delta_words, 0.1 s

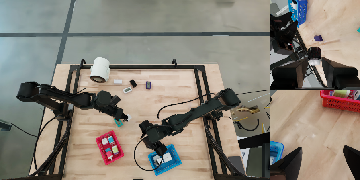R 59 916 115, -54 80 -25, -55 -12 82, 53. L -52 888 251, 82 52 -23, -40 81 43, 28. Camera 1027, 0 91 43, 100 0 0

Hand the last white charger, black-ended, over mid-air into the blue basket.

R left 25 up 17 away 51 tipaway 4 ccw 4 tipleft 10 open 1 L right 0 close 28
